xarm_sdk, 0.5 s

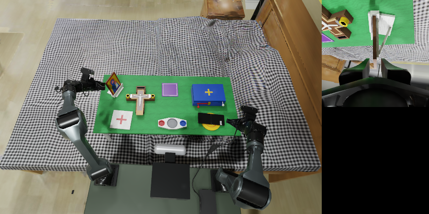R 266 -381 459, 50 -14 -86, 27 96 0, 0. L 488 388 431, 61 -40 -68, 37 91 -20, 21. Camera -138 21 1347, 47 1 -88, 5 -100 2
right.set_servo_cartesian([265.8, -381.0, 459.2, 179.9, 31.2, 164.0])
right.set_gripper_position(0)
left.set_servo_cartesian([488.2, 387.6, 430.9, -163.7, 44.8, 169.3])
left.set_gripper_position(210)

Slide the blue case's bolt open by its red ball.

right.set_servo_cartesian([265.7, -381.1, 459.2, 179.9, 31.2, 164.1])
left.set_servo_cartesian([484.8, 383.9, 433.4, -163.4, 44.5, 168.8])
left.set_gripper_position(222)
